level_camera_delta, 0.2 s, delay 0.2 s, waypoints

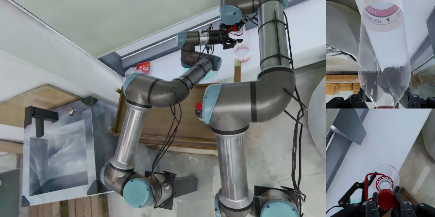R -21 995 673, 0 100 -1, 62 -1 -78, 31. L -10 1086 675, 92 37 9, -9 -1 100, 63. Camera 1347, -36 89 27, 93 37 0

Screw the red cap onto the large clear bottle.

R506510504501501501469 L500503499499500501460
